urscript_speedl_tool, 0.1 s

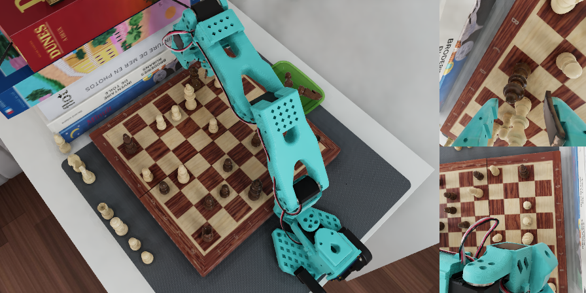R -28 480 378, -15 96 24, 96 20 -20, 23. Camera 559, 0 89 45, 100 -1 0

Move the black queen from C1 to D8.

speedl(in_tool([0.002, -0.001, 0.010, 0.00, 0.00, 0.00]), a=5)
rq_move(199)
